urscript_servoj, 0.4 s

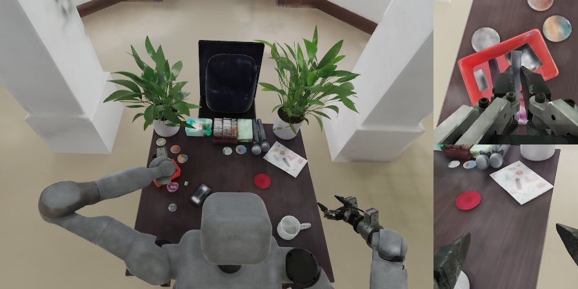R joints -137 52 111 123 56 -30 -49, 301 -437 207, 75 34 -57, 41 -91 -1, 88. L joints -73 -32 112 -124 -148 9 -60, 479 298 140, 52 16 -84, 22 -97 -5, 9. Camera -154 47 1286, 56 0 -83, 3 -100 2
servoj([-2.3881, 0.9099, 1.9414, 2.1491, 0.9783, -0.5185, -0.8531]) # right
rq_move(0) # right
servoj([-1.2724, -0.5502, 1.9490, -2.1709, -2.5765, 0.1604, -1.0527]) # left
rq_move(229) # left

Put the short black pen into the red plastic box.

servoj([-1.2037, -0.4631, 1.9792, -2.1557, -2.4946, 0.0226, -1.0899]) # left
rq_move(255) # left
